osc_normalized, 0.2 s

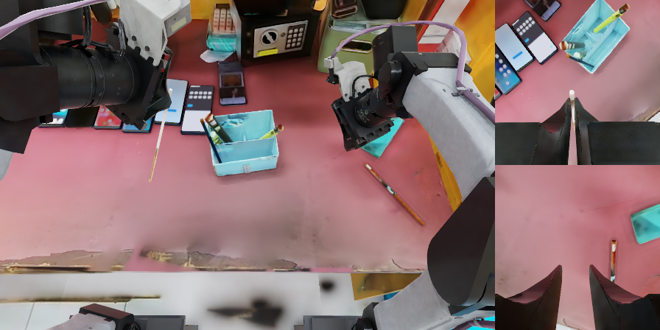R 371 -225 122, 30 15 -94, 48 -88 2, 27. L 315 118 326, 62 -44 -65, -64 -76 -10, 3. Camera 31 -1 667, 46 0 -89, 0 -100 0

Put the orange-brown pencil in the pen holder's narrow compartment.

[-0.016, -0.125, -0.102, -0.071, 0.136, 0.019, 0.35, 0.128, -0.073, 0.020, -0.103, -0.038, 0.093, 1.00]
